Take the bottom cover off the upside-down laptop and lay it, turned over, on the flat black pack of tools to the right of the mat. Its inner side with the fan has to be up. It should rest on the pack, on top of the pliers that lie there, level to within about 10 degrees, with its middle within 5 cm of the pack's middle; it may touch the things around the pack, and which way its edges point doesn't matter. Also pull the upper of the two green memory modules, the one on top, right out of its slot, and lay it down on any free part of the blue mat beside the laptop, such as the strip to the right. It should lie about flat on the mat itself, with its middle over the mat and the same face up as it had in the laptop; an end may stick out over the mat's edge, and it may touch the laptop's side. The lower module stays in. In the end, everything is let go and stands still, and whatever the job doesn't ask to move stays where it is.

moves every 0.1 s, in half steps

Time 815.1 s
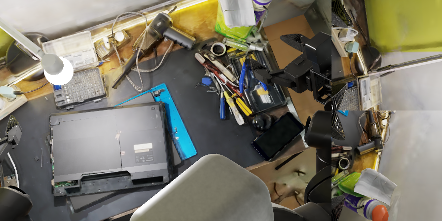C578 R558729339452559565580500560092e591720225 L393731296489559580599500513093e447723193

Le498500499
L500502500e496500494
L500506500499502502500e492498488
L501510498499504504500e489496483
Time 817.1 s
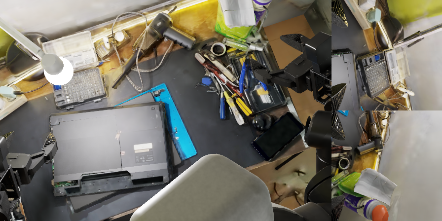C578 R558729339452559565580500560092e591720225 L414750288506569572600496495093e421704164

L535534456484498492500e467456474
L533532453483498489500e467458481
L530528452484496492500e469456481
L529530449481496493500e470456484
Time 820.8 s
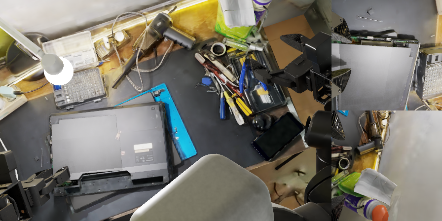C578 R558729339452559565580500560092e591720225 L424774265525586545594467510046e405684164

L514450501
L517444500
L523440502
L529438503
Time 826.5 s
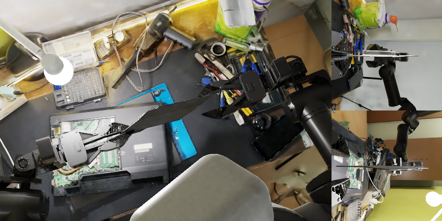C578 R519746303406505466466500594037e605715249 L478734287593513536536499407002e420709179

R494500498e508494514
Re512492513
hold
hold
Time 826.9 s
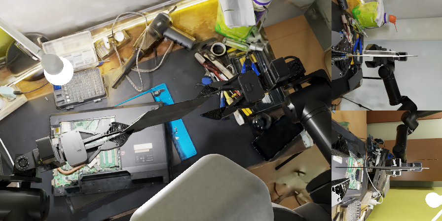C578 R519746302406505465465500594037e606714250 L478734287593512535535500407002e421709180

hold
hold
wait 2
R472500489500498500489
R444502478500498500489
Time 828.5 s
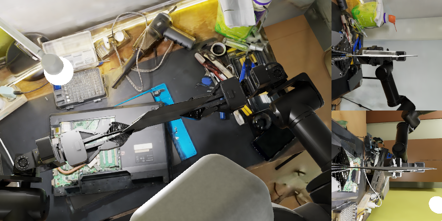C578 R507746298407505465465500594002e603716249 L478734287593512535535501406002e421709180

L500500500500500500528
L500500500499500502523
L500500500499500502509
hold
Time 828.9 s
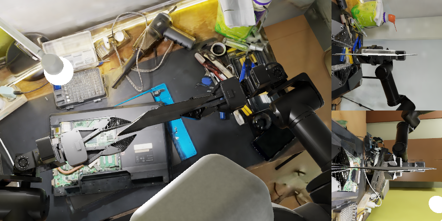C578 R507746298406505465465500594002e603716249 L479734287593512535535501406028e420709180

hold
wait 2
L489500496
L478498491
R519498507 L457488483
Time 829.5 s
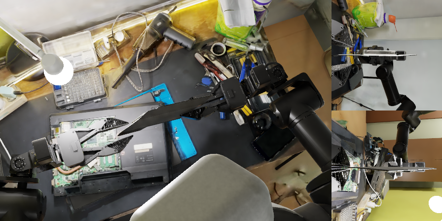C578 R507746298406505465465500594002e603716249 L477733286593513535535501406029e420708180

R538498513 L442482477
R556500522515508495499 L452502481496500509540
R563502525527516491499 L472524485495502517540
R568502524532520491499 L484530485495504519540
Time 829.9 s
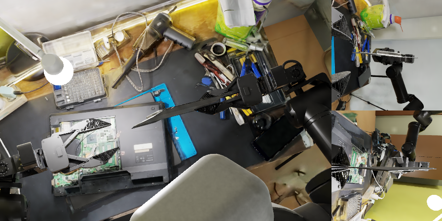C578 R517746302405510471470491595002e609713248 L468734283592519534534502406056e415704177

R568502524533520492499 L485530488495504519522
R568502523533518492499 L487530489494504521511
R570504525532518491499 L487528489496506522500
R570506525532520491499 L489528489496506522500
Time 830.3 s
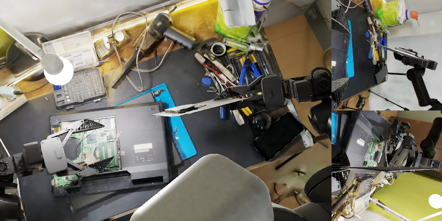C578 R532746308403522490483466593002e615709240 L464741280588536530531503405078e411700177

R570506525532520489499 L490530492495504519500
R570506525532520491499 L492530493495504519500
R569506527533520492499 L490532492496506522500
R568510529532520491499 L492530493496506522500
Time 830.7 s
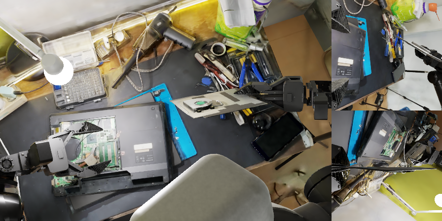C578 R545747313405528509491445583002e617708233 L462748279583550525527504404078e409697178

R568510529532520491499 L492530493495504519500
R570512530532522491499 L494530493495506519500
R571514528532522491499 L494532493496506520500
R570514530533522493499 L496530494496506520500
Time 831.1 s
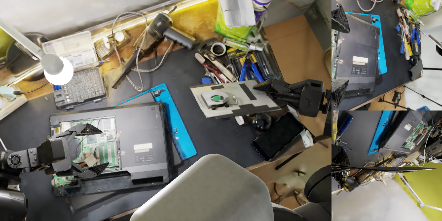C578 R557750317408531526497429571002e614709230 L460754278576562521524504403078e407696180

R569514533533522493499 L496532494495504519500
R568518535533522493499 L498530495495504519500
R567518537533522492499 L498532495494506521500
R566522539533524493499 L498532495494506521500
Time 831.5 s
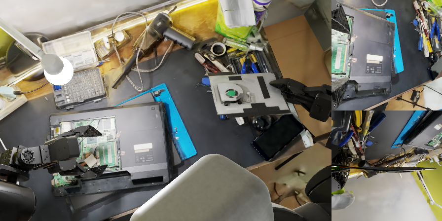C578 R571755322416527547500413550002e607714233 L458762277564575516520504402078e406696183

R566522541534524496499 L501530496495506519500
R569536531538522491499e526484493 L504530495495506517500
R570546525539522489499e521486485 L503528497495506517500
R562540518534518490499e521486480 L503518497497504512500
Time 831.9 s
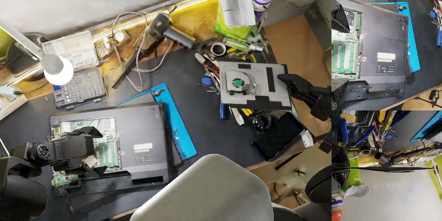C578 R578759328422520560503406535002e609713234 L457768276554584511516503401078e407697186

R558540512535516488499e522484476 L505514498499504508500
R545540507532514489499e520486478 L501516496496502509500
R526536499525510491499 L505514498496502509500
R507530494513504494499 L506510500497504507500
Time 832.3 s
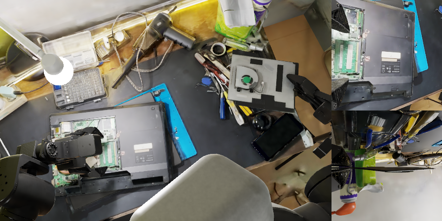C578 R586765330429512570500402517002e611711230 L456771276548587510515503401078e407698188

R502514501507504498499 L505506498
R502514501507504498499 L503506499499502504500
R505512504510506497499 L501508498500500506500
R502514501510506497499 L503506497498502506500
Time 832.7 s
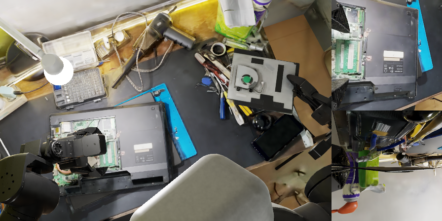C578 R587768331432509572499401511002e610712230 L456772276545589508514502401078e407698189

R501512503510506497499 L505504498498502506500
R502512501510506497499 L504504501498502506500
R501510503509504499499e501500498 L504504500
R499510502507504498499e502498501 L503504499499502504500
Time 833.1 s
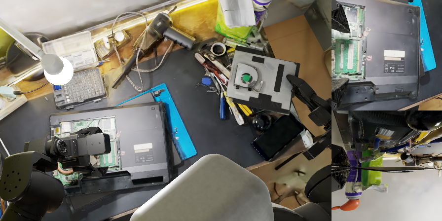C578 R587770332435504576497400503002e609713229 L456773276541591507513502401078e408699191

R500508500 L501504498
R501504498 L507500498
L504500500
hold
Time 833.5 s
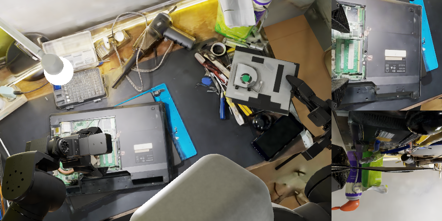C578 R587771331435504576497400503002e609713229 L457774276540591506512501401078e408699191

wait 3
R499504497 L501502498
R496508494 L503504499
R494510493 L503506499
R494510493 L503508499
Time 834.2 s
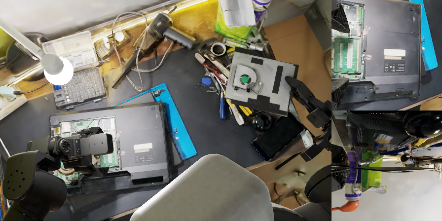C578 R587772331436504576497400502002e609713229 L457774275540591506512501401078e408699191

R497512497 L503510499
R496512499 L503510499
R497512501 L501512498
R499508504 L501510498
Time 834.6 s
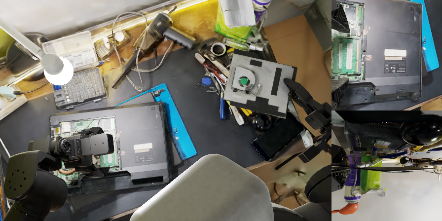C578 R586775330436504576497400503002e608713230 L457776276540591506512501401078e409700192

R499508502 L501510496
R499508502 L501510498
R499510502 L501512498
R499508504 L501510498
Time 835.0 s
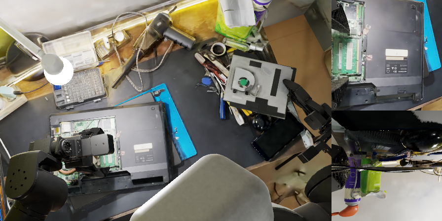C578 R586777330436504576497400503002e608713231 L457777276540591506512501401078e409700192

R499508504 L501508498
R499510502e508496512 L501508498
R499510502e508496512 L501508498
R498512499 L501506498
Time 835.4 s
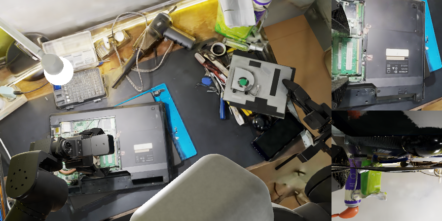C578 R586778330436504577497400502002e609713233 L457778276540591506512501401078e409700192

R498514499 L501504498
R499506502
R499504502
R499506502
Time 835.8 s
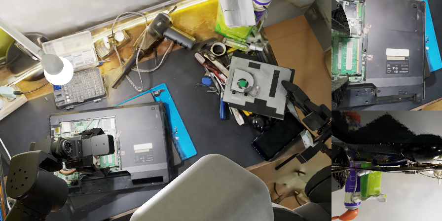C578 R586780330436504577497400503002e609713235 L457778276540591506512501401078e409700192

R499508504
R499506504
R499508502
R500510500
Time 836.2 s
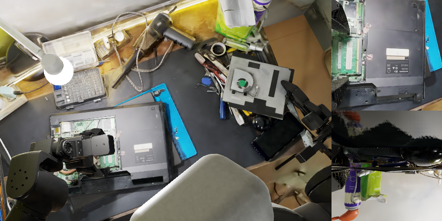C578 R586781330436503577498400502002e608714236 L457779275540591506512501401078e409700192

R500512500
R500514500
R500512500
R500510500
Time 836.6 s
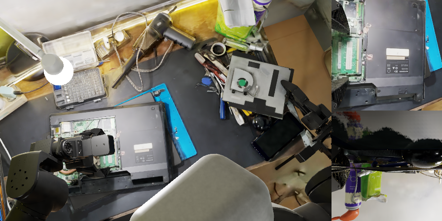C578 R586781331436502577498400501002e608714238 L457779275540591506512501401078e409700191

R500500500500500500499
hold
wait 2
R500500500500500500515 L500508500
R500500500500500500515 L500516500
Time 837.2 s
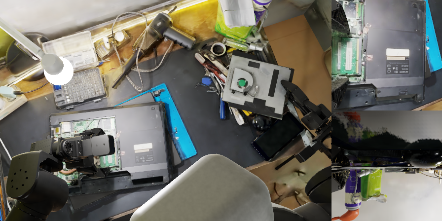C578 R586781331436501577499400501007e608714238 L457780276540591506512501401078e409701192

R500500500500500500512 L499516497
R500508500498500499506 L499512497
R499510497 L500506500
R499510497
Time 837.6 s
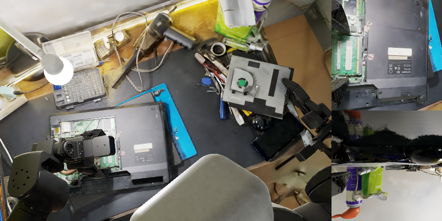C578 R586780331436500577500400500013e608714238 L457782275540591506512501401078e410701192

R508510484 L500500500500500500490
R519510473 L498500499500500500490
R535510454 L498500499500500500486
R544512442 L498500499500500500490
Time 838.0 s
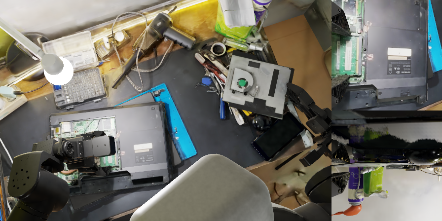C578 R591780326436500577500400499014e610713237 L457782275540591506512501401069e410701192

R542512441 L498500499500500500493
R525512465 L498500499500500500494
R517498474 L498500499500500500494
R518486477 L498502499500500500504
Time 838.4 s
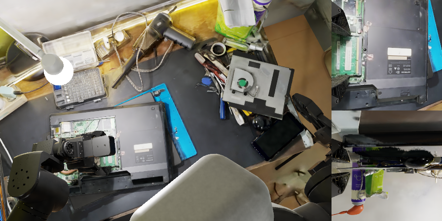C578 R596781319436502577498400502015e612711234 L457782275540591506512502401068e410701192

R523486475
R518488481
R514488486
R511490489
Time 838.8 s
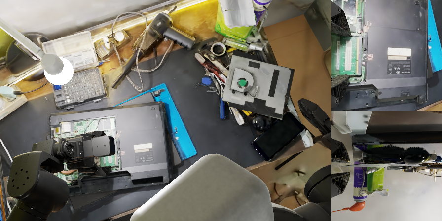C578 R599780315436503577498400502015e614709231 L457782275540591506512502401068e410701192

R510490491
R509490493
R509492493
R507492492
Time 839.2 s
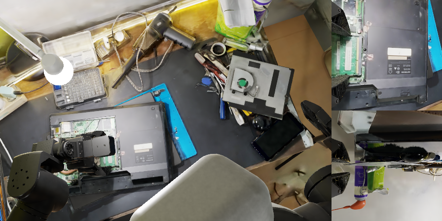C578 R601778313436503577498400502015e615708229 L457782275540591506512502401068e410701192

R507492492e513488494
R506494496e512490496
R500502494
hold
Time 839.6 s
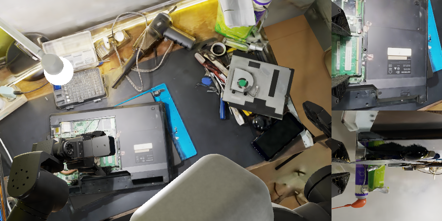C578 R602778313436502577498400501015e617707229 L457782275540591506512502401068e410701192

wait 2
L500498500
L500496500
L500492500
L500488500
L500484500
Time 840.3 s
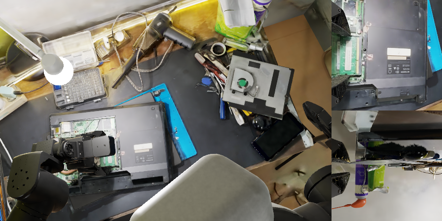C578 R602778312436502577498400501015e617707229 L457781275540591506512502401068e410701191

L500482500
L501482503
L502486505
L502490505
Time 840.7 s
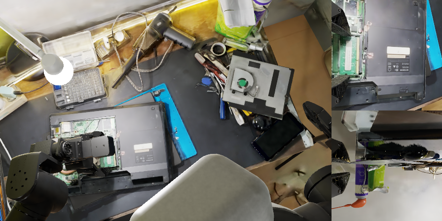C578 R602778313436502577499400501015e617707229 L457779275540591506512501401068e409700191

L502492505
L502494505
L502494505
L502494505
L502494505
L501496503
